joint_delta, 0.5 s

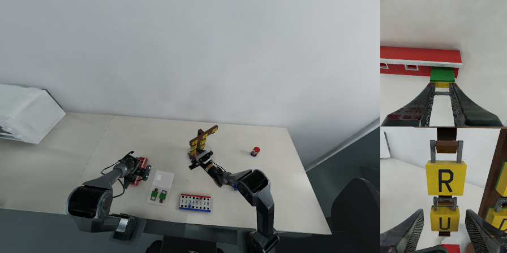R joints 37 122 -47 -6 -58 2, 394 22 120, 72 67 -17, 68 -73 0, 57. L joints 4 90 -36 22 42 76, 231 353 80, 8 27 -96, -100 8 -6, 25. Camera -56 18 917, 63 4 -78, 10 -100 2

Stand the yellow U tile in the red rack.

R501500500503503501467 L500500500500500500490
